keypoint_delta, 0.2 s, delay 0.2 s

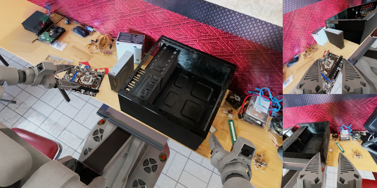R 306 743 241, 23 69 68, 90 11 -42, 77. L -330 825 598, 62 63 46, 37 28 -89, 96. Camera 957, 0 86 51, 100 0 0

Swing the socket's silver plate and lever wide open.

R555505516488531467480520486 L496508535483511466520523470
